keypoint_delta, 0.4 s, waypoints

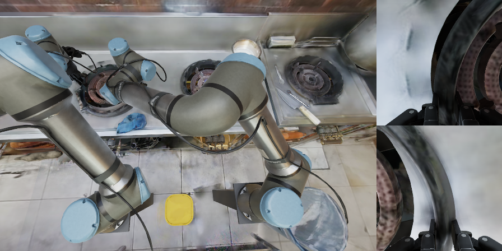R -259 754 497, -1 100 0, 98 1 -18, 23. L -577 755 553, 0 100 0, 98 0 -17, 23. Camera 768, 3 93 37, 100 -3 0

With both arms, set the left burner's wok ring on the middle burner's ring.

R503487501524501495478500503 L495488500475500505521499497
